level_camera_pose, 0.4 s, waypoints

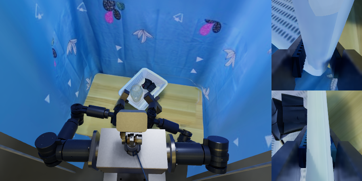R 137 1163 660, 14 62 77, 63 54 -56, 16. L -111 1159 672, -1 67 74, -52 63 -58, 21. Camera 1284, 0 85 53, 100 1 0
R534791415514562577563554444016 L472790418499567574448563442021

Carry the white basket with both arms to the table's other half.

R505791428482563576580554474000 L447790406468567568476563426000
